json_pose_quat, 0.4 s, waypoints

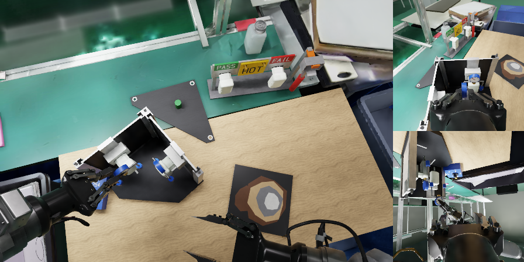R 314 111 268, 0 97 -26, -100 0 0, 59. L 398 294 215, 60 -41 -69, -59 -81 -3, 11. Camera 363 114 768, 28 7 -96, 23 -97 0
{"right": {"position": [0.314, 0.111, 0.268], "rotation": [0.431, -0.561, 0.560, 0.430], "gripper": 0.059}, "left": {"position": [0.398, 0.294, 0.215], "rotation": [0.107, 0.872, -0.289, 0.380], "gripper": 0.011}}

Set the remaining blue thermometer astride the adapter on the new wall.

{"right": {"gripper": 0.060}, "left": {"position": [0.404, 0.291, 0.180], "rotation": [0.108, 0.877, -0.285, 0.372], "gripper": 0.004}}
